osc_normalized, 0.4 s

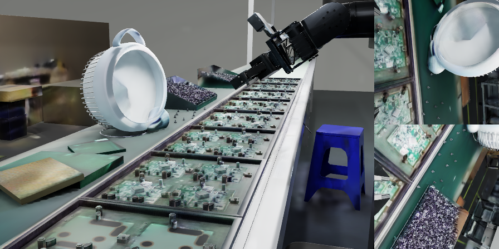R 283 -211 122, 75 32 -59, 51 -84 20, 18. L 259 238 135, 81 -9 -59, -12 -99 -2, 107. Camera 46 1402 273, 28 -94 -20, -96 -29 0

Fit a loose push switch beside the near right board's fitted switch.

[0.229, 0.162, -0.066, -0.383, -0.018, 0.492, 0.71, 0.000, 0.000, 0.000, 0.000, 0.000, 0.000, -1.00]
